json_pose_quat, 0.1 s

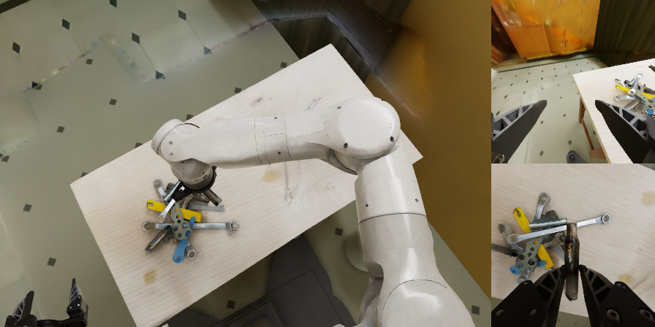R 411 -81 98, -2 -1 -100, 28 -96 1, 21. L 363 298 168, 81 -22 -55, -28 -96 -3, 82. Camera 158 -44 972, 28 -17 -95, -53 -85 0
{"right": {"position": [0.411, -0.081, 0.098], "rotation": [0.005, 0.990, 0.139, -0.010], "gripper": 0.021}, "left": {"position": [0.363, 0.298, 0.168], "rotation": [0.054, 0.871, -0.132, 0.471], "gripper": 0.082}}

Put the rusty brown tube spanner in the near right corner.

{"right": {"position": [0.392, -0.143, 0.098], "rotation": [0.007, 0.988, 0.156, -0.016], "gripper": 0.000}}
